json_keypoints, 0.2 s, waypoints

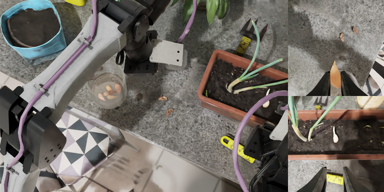R 253 -309 208, 69 -22 -69, -30 -95 0, 20. L 385 -40 161, 0 -26 -97, -100 -1 0, 12. Camera 78 -56 854, 32 3 -95, 10 -99 0
{"right": {"points": [170.9, -283.4, 291.5, 259.5, -290.2, 208.4, 247.3, -328.4, 208.3]}, "left": {"points": [384.7, -9.1, 276.5, 369.3, -40.5, 160.6, 401.2, -40.4, 160.8]}}

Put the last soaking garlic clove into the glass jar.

{"right": {"points": [170.9, -283.2, 291.5, 259.5, -290.0, 208.4, 247.3, -328.5, 208.3]}, "left": {"points": [370.2, 40.8, 290.4, 352.7, 33.8, 171.0, 381.9, 32.9, 170.3]}}
